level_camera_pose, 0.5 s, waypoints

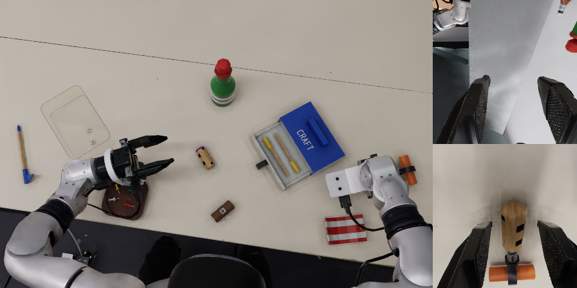R 321 945 171, 15 98 11, -22 -7 97, 41. L -98 822 204, 96 -14 26, -24 16 96, 43. Camera 970, 0 97 25, 100 0 0
R580736293515598511478493597041 L475706301596486526476516596043

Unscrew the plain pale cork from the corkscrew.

R581738292515598512478491597000 L475706301596486526476516596044
